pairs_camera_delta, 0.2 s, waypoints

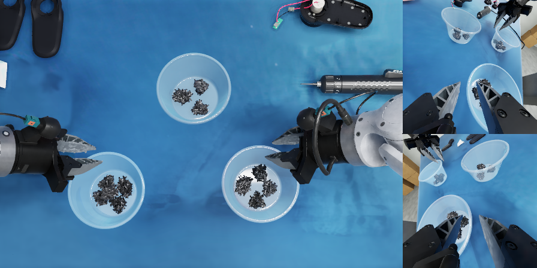R 126 27 826, -66 10 75, 45 -74 50, 32. L -191 42 831, 69 6 72, 47 72 -51, 31. Camera 874, -3 -22 -97

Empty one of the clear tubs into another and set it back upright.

R: position x=-1 y=+3 z=+3 rotation rx=+0.4 ry=-0.1 rz=-0.4 grip=-30 | L: position x=+0 y=+3 z=+3 rotation rx=-0.1 ry=+0.0 rz=+0.0 grip=-29
